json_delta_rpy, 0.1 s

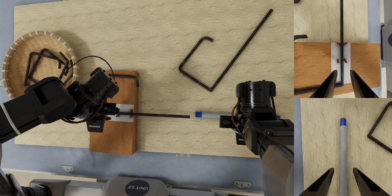R 232 -325 72, 1 0 -100, 100 -6 1, 38. L 253 56 115, -18 -1 -98, -98 6 18, 25. Camera 297 -206 736, 0 22 -98, -2 -97 -22

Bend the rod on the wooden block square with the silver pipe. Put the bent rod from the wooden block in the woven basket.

{"right": {"position": {"x": 0.5, "y": 0.3, "z": -9.2}, "grip": 0.41}, "left": {"position": {"x": -0.6, "y": 0.1, "z": -8.0}, "grip": 0.27}}
